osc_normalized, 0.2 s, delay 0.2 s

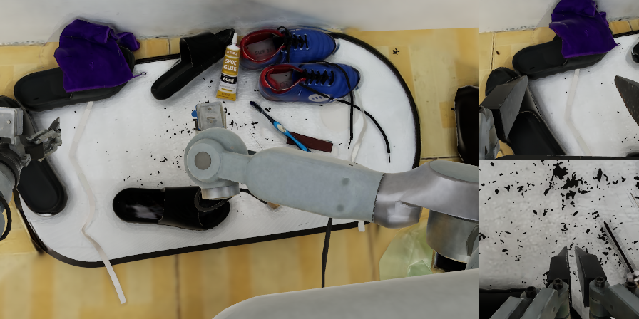R 408 53 52, 26 0 -96, 0 -100 0, 8. L 468 355 219, 70 -12 -71, -17 -98 -1, 77. Camera 104 45 1203, 24 -3 -97, -12 -99 0

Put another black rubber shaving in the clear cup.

[0.051, -0.074, -0.122, -0.009, 0.008, -0.178, 0.71, 0.000, 0.000, 0.000, 0.000, 0.000, 0.000, -0.54]
